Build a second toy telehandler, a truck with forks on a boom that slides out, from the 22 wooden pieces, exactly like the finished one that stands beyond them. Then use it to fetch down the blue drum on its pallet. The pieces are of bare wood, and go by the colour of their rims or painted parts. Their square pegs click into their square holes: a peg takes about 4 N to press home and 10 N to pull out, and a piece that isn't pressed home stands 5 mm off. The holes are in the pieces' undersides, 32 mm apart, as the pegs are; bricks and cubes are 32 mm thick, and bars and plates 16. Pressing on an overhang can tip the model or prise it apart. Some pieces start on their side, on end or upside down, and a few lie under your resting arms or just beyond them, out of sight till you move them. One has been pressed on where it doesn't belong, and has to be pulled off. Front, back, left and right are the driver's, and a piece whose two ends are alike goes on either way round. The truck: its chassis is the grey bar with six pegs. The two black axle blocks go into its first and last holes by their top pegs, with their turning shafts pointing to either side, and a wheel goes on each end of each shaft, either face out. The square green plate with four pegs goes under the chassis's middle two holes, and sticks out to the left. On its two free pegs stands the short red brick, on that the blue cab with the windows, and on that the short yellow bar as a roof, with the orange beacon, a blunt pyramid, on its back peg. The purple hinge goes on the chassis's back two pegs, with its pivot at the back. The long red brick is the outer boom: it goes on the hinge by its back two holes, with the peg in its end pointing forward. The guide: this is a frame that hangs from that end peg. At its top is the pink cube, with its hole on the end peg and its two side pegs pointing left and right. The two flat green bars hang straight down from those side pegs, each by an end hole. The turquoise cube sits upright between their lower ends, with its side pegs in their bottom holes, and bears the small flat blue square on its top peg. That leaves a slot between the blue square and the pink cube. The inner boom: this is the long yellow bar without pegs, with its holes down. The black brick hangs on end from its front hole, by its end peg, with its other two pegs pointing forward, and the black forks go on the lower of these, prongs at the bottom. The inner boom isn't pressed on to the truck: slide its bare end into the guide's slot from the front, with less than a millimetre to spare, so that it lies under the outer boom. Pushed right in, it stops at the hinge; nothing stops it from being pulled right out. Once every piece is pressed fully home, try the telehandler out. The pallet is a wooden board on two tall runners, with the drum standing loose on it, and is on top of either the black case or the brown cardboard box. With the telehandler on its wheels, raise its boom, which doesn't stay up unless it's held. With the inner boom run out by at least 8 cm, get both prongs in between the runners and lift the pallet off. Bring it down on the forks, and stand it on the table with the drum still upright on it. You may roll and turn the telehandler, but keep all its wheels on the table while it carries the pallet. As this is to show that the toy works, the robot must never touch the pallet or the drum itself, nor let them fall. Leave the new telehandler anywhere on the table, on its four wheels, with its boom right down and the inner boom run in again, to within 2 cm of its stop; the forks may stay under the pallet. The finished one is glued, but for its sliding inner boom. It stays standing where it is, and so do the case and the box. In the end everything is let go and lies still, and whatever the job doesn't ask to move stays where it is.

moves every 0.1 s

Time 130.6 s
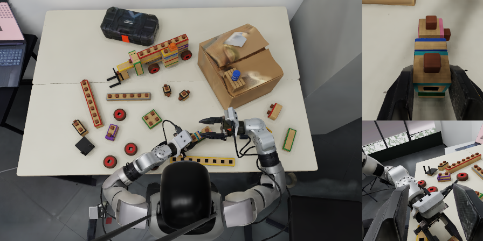C571 R508709317400500500499527596045e568717272 L507752320573548547554501416031e435729270

L499504498
L499503498
L499503498
L500500499
L501495499
L500495499
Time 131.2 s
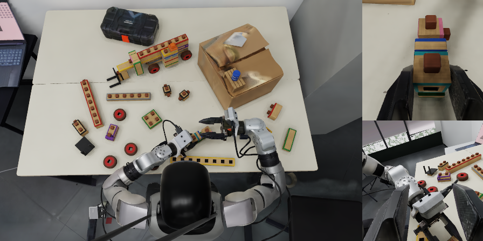C571 R508709317400500500499527596045e568717272 L507752319573550547553501415031e435729270

L500495498
L501495500
L503491502
L503491502
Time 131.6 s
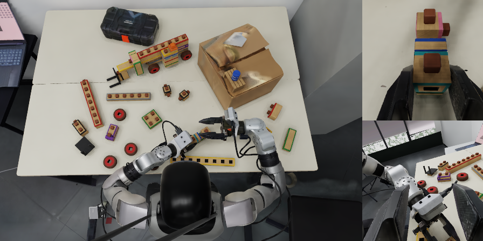C571 R508709317400500500499527596045e568717272 L506754318572552546554501416031e435729270

L503491502
L503491502
L502491502
L502492503
L501495503
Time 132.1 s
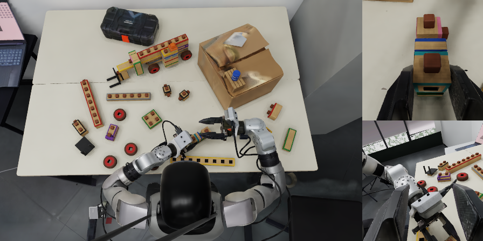C571 R508709317400500500499527596045e568717272 L506752319573550546553501415031e435729270

L501497502
L501498501
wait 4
L500501499500500501490
L499502498
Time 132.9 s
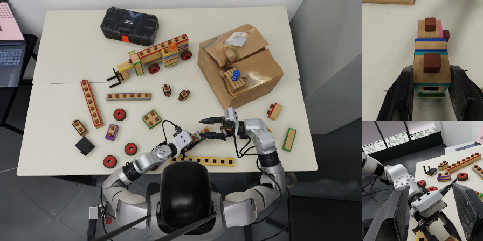C571 R508709317400500500499527596045e568717272 L506751319573550547554501416031e435729271

L499502498
L499503498
L499506498
L498508498
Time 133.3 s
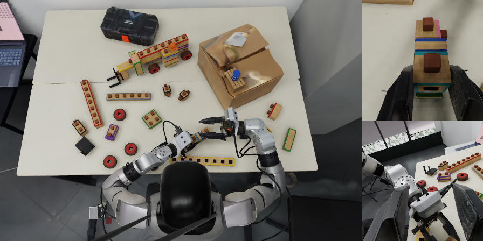C571 R508709317400500500499527596045e568717272 L507752318573550547553501415031e435729270

L498508499
L497506500
L497505500
L497505500
L497505500
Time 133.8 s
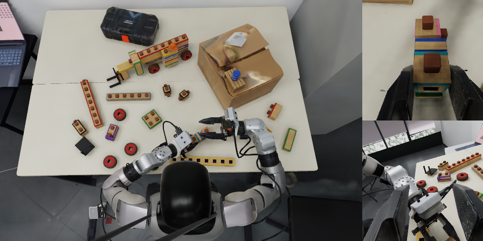C571 R508709317400500500499527596045e568717272 L507752318573549547553501415031e435729270

L497505500
L497505500
L498504499
L498504499
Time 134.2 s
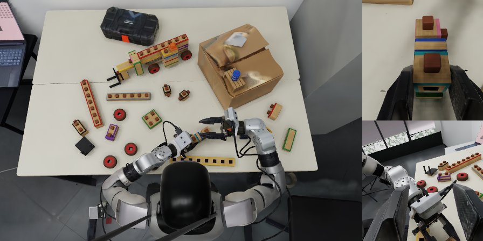C571 R508709317400500500499527596045e568717272 L507752318574549547553501415031e435729270

L498504499
L498504499
L498504499
L499500500499499501490
L500496500
L499496500
L499497500
L501497500
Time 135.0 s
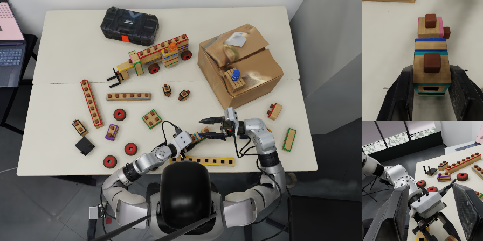C571 R508709317400500500499527596045e568717272 L506752319572550548554502416031e435729270

L501497500
L501497499
L501497499
L501497500
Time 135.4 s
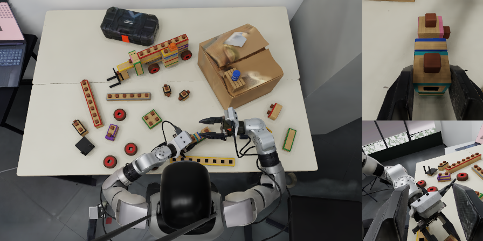C571 R508709317400500500499527596045e568717272 L506752319572551548554502416031e435729270

L502497500
L502498500
L502498500
L502498500
L501498500
L501498500
L501498500
L501498500
L501498500
L501498500
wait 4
L501500500
L502501499499499499490
hold
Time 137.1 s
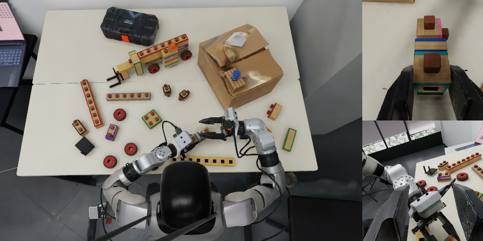C571 R508709317400500500499527596045e568717272 L506752318572550547554501416031e435729270

hold
L499504500
L498506500
L499505500
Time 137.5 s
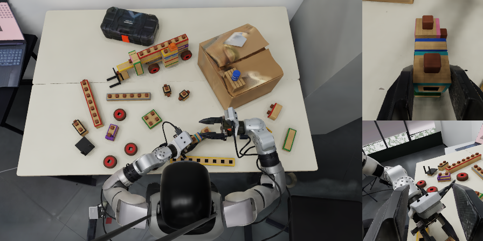C571 R508709317400500500499527596045e568717272 L507752318573549547555499416031e435730269

L498504500
L498504501
L498504501
L498504501
L498504501
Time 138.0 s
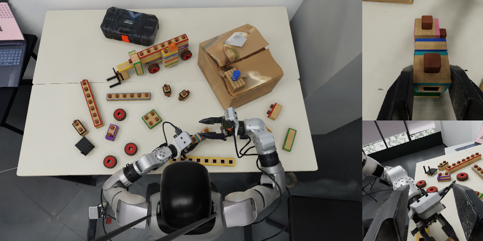C571 R508709317400500500499527596045e568717272 L507752318573549547554499416031e435730269

L497504501
L498504500
L498503500
L498503500
L498500500
L499497501
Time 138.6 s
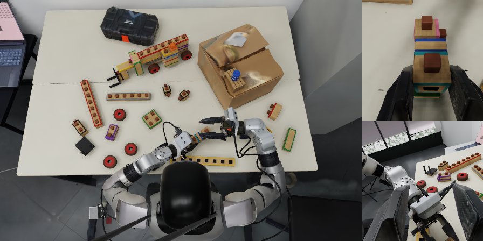C571 R508709317400500500499527596045e568717272 L507752318573549547554500416031e435730269

L498497501
L497497501
L500497499
L501496500
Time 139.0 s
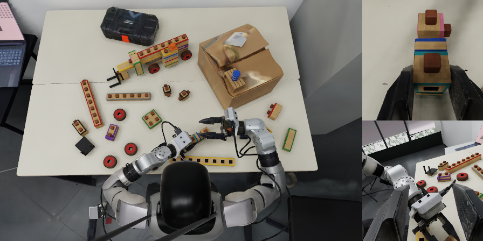C571 R508709317400500500499527596045e568717272 L505753318571552548555501417031e435730270

L503493500501501498490
L503493500501501498490
L503493500
L503494500
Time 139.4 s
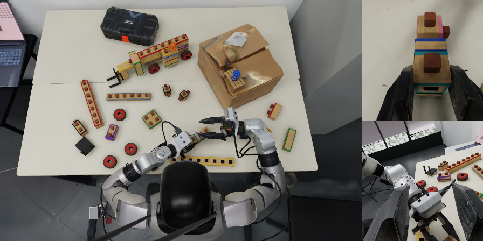C571 R508709317400500500499527596045e568717272 L506752318572551547555500416031e435729270

L502496501
L501498501
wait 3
L499500499
L498500498
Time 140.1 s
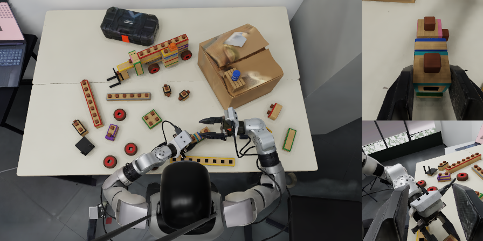C571 R508709317400500500499527596045e568717272 L506751318572550548555501416031e435729270

L498501498
L498503498
L498505498
L498508498
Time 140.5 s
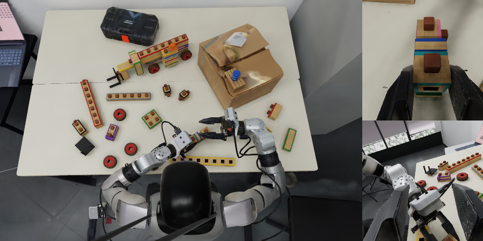C571 R508709317400500500499527596045e568717272 L506751318573550547555500416031e434729269

L498508498
L497507500
L497505500
L497505500
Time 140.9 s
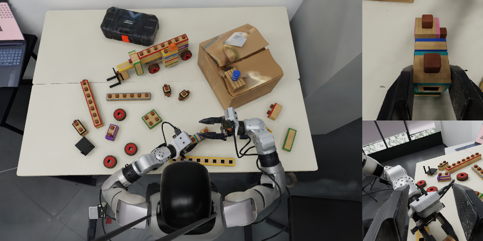C571 R508709317400500500499527596045e568717272 L506752318573549547554500416031e434729269

L497505500
L497504500
L497504500
L498504500
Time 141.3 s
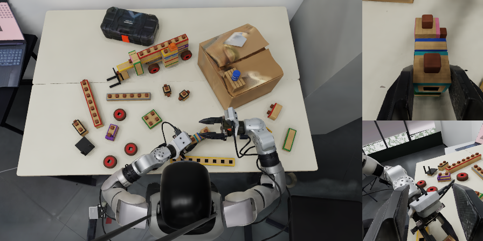C571 R508709317400500500499527596045e568717272 L506752318573549547554500416031e434729269

L498504500
L498504500
L498504500
L499500500
L500496501
L499497501
L500496501
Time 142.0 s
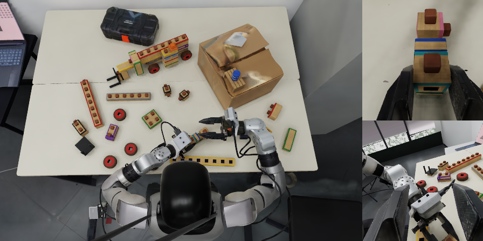C571 R508709317400500500499527596045e568717272 L505753318571553548555501417031e434729269

L503492501501501497490
L504492500501501497490
L504492501502501498490
L504492501
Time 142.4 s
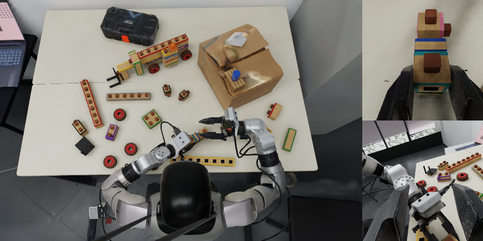C571 R508709317400500500499527596045e568717272 L504753318571552548555501417031e434729269

L504492500501501497490
L504493500
L503495500
L502498500
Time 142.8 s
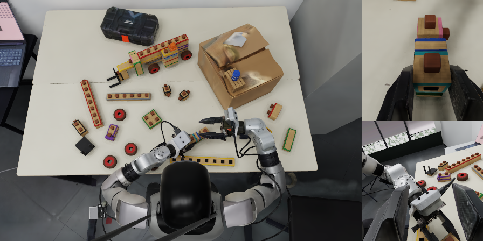C571 R508709317400500500499527596045e568717272 L505752318572551548555501416031e434729270

L502498500
hold
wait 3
L499501499
L498501498
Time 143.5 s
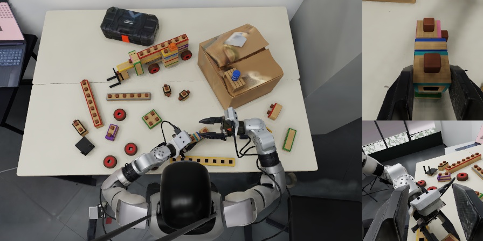C571 R508709317400500500499527596045e568717272 L505751318572550548555501416031e434729270

L498502499
L498503500
L497506500
L497509499
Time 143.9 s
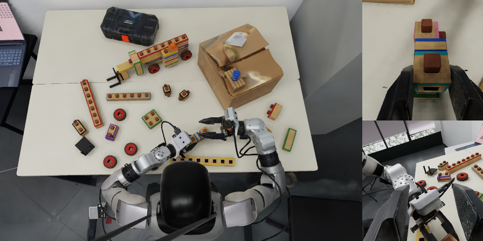C571 R508709317400500500499527596045e568717272 L506751318573549547554500416031e434729269

L497509499
L497506501
L497505501
L497505500
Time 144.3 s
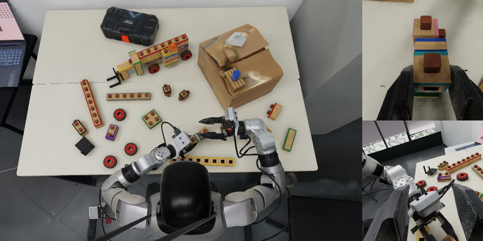C571 R508709317400500500499527596045e568717272 L506752318573549547554500416031e434729269

L497505500
L497505500
L497504500
L497504500
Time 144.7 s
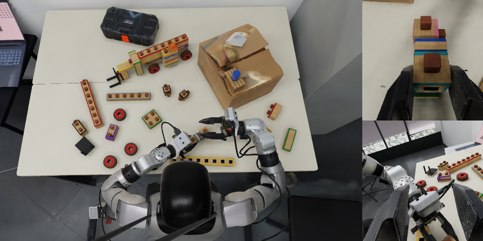C571 R508709317400500500499527596045e568717272 L506752318573549547554500416031e434729269

L497504500
L497504500
L497504500
L498504500
L498503500
L498500501500501501490
L499496502
L499496502
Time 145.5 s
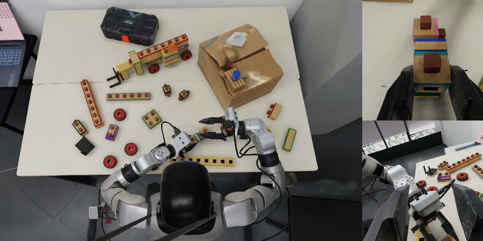C571 R508709317400500500499527596045e568717272 L505752318574549546553501415031e434729269

L498497502
L498497502
L499497502
L502495501
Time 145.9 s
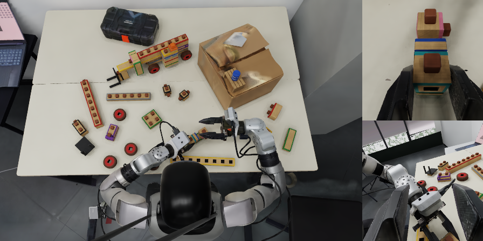C571 R508709317400500500499527596045e568717272 L503754318572552547554501416031e433729269

L505492501501501497490
L505492501501501497490
L505492501501501497490
L504493501
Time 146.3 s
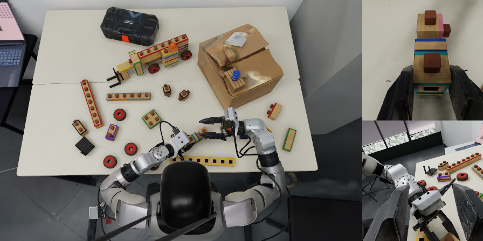C571 R508709317400500500499527596045e568717272 L504753318572551547554501416031e433729269

L503494500
L503496500
L502497500
L501498500
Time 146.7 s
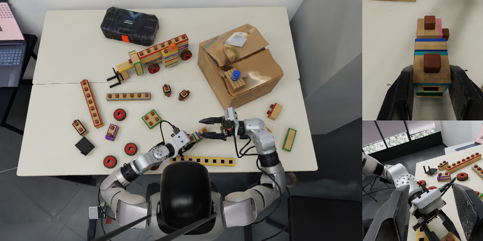C571 R508709317400500500499527596045e568717272 L504752319573550547554501416031e433728269

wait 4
L498501499
L496501499
L496502499
L497503499
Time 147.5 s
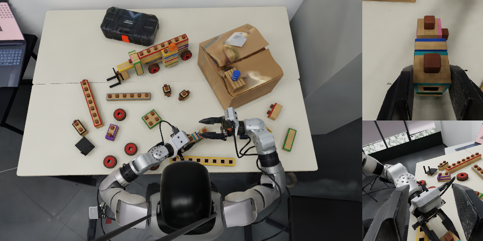C571 R508709317400500500499527596045e568717272 L504752318573549547553501415031e433728269

L498505499
L498507500
L498507500
L497507500
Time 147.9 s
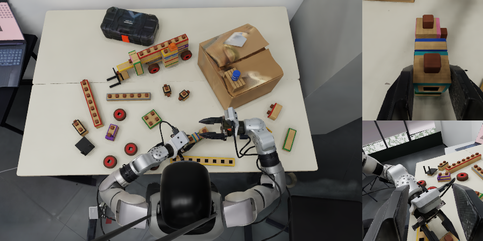C571 R508709317400500500499527596045e568717272 L504752318574549546553500415031e432728268

L498505500
L498505500
L497505500
L498505500
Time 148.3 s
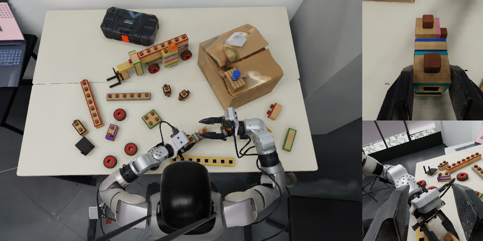C571 R508709317400500500499527596045e568717272 L504752318574549546553500415031e432728268

L498505500
L498504500
L498504499
L498504499
L498504499
L498504499
L498503499
L499499500
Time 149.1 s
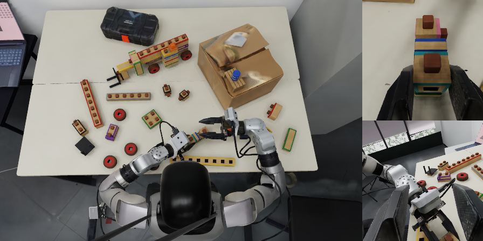C571 R508709317400500500499527596045e568717272 L504752318574548546553501415031e432728268

L501496501
L500496500
L503492501
L503491501
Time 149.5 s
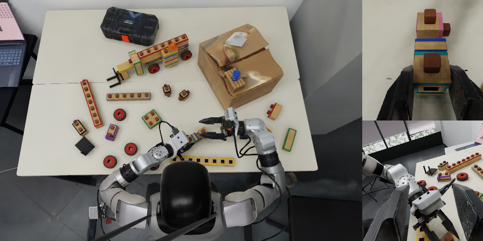C571 R508709317400500500499527596045e568717272 L503754318572552546554501416031e433728269

L503491501
L503491501
L503492501
L504491501502501498490
L504492501
L503493501
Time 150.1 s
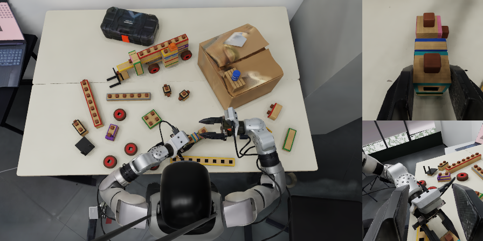C571 R508709317400500500499527596045e568717272 L503752318572551546553501415031e433728269

L502496501
L501497501
hold
hold
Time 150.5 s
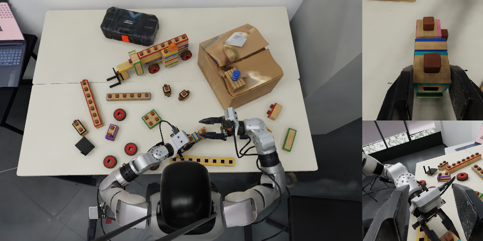C571 R508709317400500500499527596045e568717272 L504752318573550546553501415031e433728269

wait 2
L498501499
L496501497500499500490
L497501497
L498502498
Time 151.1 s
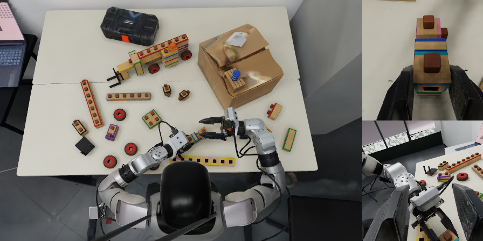C571 R508709317400500500499527596045e568717272 L503751318573550547553502416031e432728268

L499505499
L499507499
L498507499
L498507499
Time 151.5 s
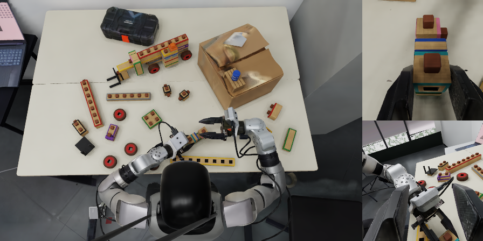C571 R508709317400500500499527596045e568717272 L503752318573549547554501416031e432728268

L498505499
L498505499
L498505499
L498505500
L499504500
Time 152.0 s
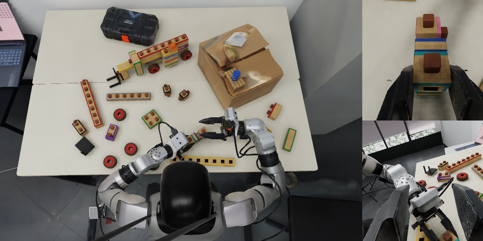C571 R508709317400500500499527596045e568717272 L503752318573549547554501416031e432728268

L499504499
L499504499
L499503499
L499503499
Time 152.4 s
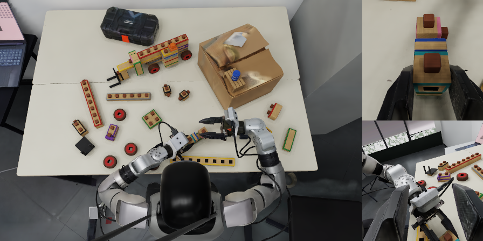C571 R508709317400500500499527596045e568717272 L503753318573549547554501416031e432728268

L499503499
hold
L501497501
L501497500
L501498500
L501498500
L501498500
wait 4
L498507499499500501490
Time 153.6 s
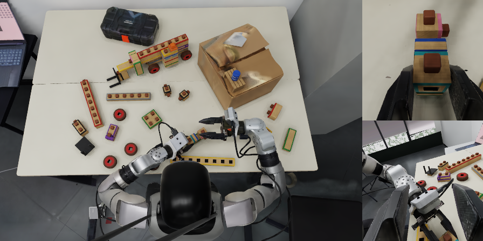C571 R508709317400500500499527596045e568717272 L503753317573550547554501416031e432728267

L496514498498500502490
L496514498498499503490
L493517497496499505490
L492520495495499506490
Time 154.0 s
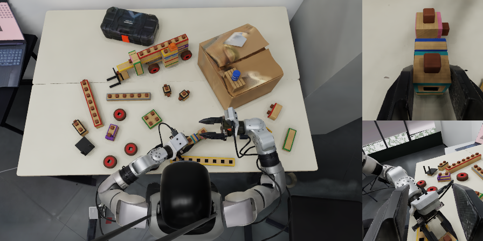C571 R508709317400500500499527596045e568717272 L503754317573549547554501416031e432729267

L492519495495499506490
L492518495495499506490
L493515496496499505490
L493515496496500505490
L493515496496500505490
L497507498498500502490
L500499501501500500490
hold
